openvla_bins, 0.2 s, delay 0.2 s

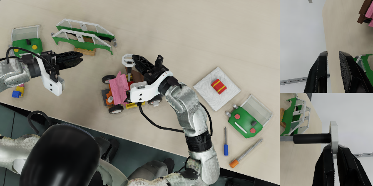R -10 -89 716, -68 -62 39, 5 -57 -82, 7. L -165 -93 738, 88 -26 41, -21 56 80, 16. Camera 928, 0 -30 -95

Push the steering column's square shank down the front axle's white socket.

128 128 128 128 128 128 0 134 130 128 101 136 126 71
